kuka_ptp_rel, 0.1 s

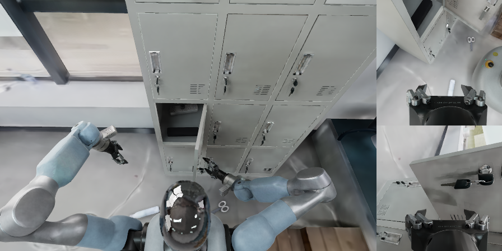R joints 47 32 -127 122 -1 -16 34, 446 -96 579, 67 63 -39, 35 19 92, 89. L joints 57 55 -20 -109 -83 21 55, 383 319 787, 16 -25 -95, -87 -49 -2, 81. Camera -101 -7 1778, 56 1 -83, 2 -100 0

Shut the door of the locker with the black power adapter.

R: GRIP(89.4)
L: PTP_REL {A1 -0.22, A2 -0.06, A3 0.42, A4 0.11, A5 0.32, A6 -0.09, A7 0.35}
L: GRIP(81.1)
